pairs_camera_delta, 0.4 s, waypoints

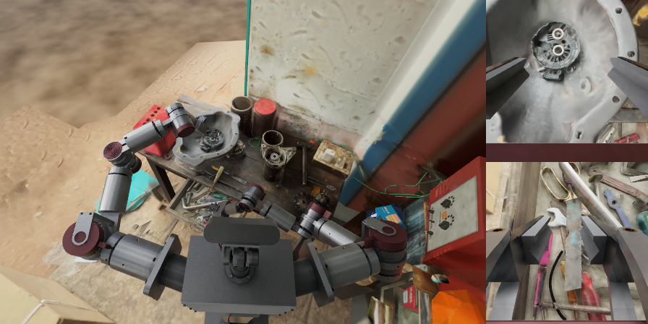R -179 264 1296, -55 25 80, 41 -75 52, 32. L -173 -139 1242, 20 13 97, 89 39 -23, 82. Camera 1208, 2 -56 -83

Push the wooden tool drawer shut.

R: position x=+8 y=+0 z=-60 rotation rx=+0.4 ry=+0.8 rz=+1.9 grip=-13 | L: position x=+0 y=+0 z=+0 grip=+1
